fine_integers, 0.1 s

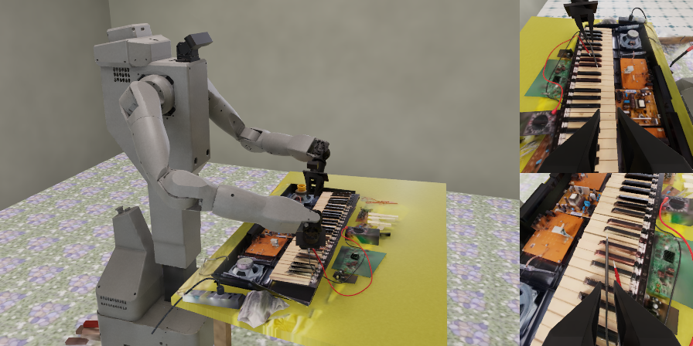R 646 -220 97, -16 64 -75, 97 25 1, 19. L 589 64 176, -4 -74 -67, -100 5 1, 26. Camera 941 -1719 927, -29 89 -34, 95 31 0
64566,-21957,9695,-15370,-19902,-5883,1893,58854,6373,17575,16758,-17548,7444,2617

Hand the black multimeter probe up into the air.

64209,-21415,8717,-15393,-19916,-5686,1978,59008,6347,17736,16878,-17469,7399,2573
